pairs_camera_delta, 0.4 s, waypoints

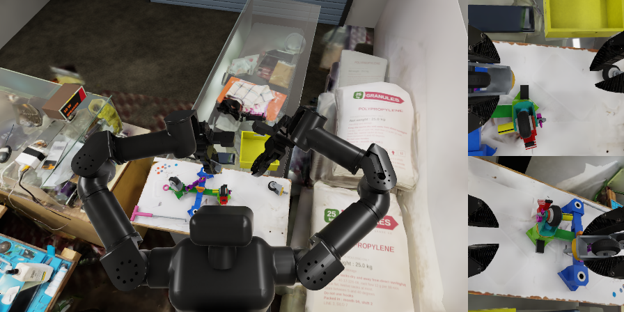R 84 63 1109, -53 70 49, -7 -61 79, 21. L -80 43 1105, 22 56 80, -14 83 -54, 40. Camera 1091, 3 -55 -84

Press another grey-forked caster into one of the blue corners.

R: position x=+82 y=+42 z=+22 rotation rx=+7.8 ry=+20.8 rz=-2.6 grip=+6 | L: position x=-31 y=-9 z=+32 rotation rx=+5.2 ry=-10.5 rz=+17.3 grip=-40
